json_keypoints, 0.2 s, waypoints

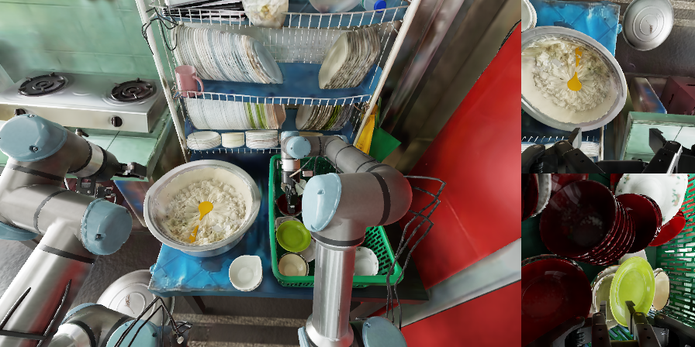R 480 -138 109, -62 -4 -78, -78 -5 62, 27. L 371 379 441, 49 2 -87, -3 100 0, 87. Camera -79 29 964, 66 -4 -75, -2 -100 3
{"right": {"points": [555.0, -133.3, 203.1, 498.8, -136.9, 94.6, 462.2, -139.3, 123.8]}, "left": {"points": [312.1, 376.9, 545.8, 369.6, 432.4, 441.5, 373.0, 325.5, 441.4]}}

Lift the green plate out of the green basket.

{"right": {"points": [550.5, -134.4, 193.2, 494.0, -138.1, 84.8, 457.3, -140.5, 114.3]}, "left": {"points": [312.1, 376.9, 545.8, 369.6, 432.7, 441.6, 373.0, 325.2, 441.4]}}
